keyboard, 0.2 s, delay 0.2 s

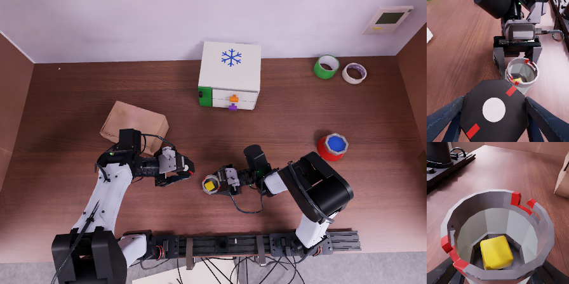R -1 856 170, -93 32 -16, -19 -8 98, 58. L -91 748 201, 83 55 12, 13 3 -99, 58. Camera 894, 0 93 36, 100 0 0

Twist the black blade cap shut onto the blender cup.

R> f2 w2 e2 x18 L> d8 f6 s5 e2 x18
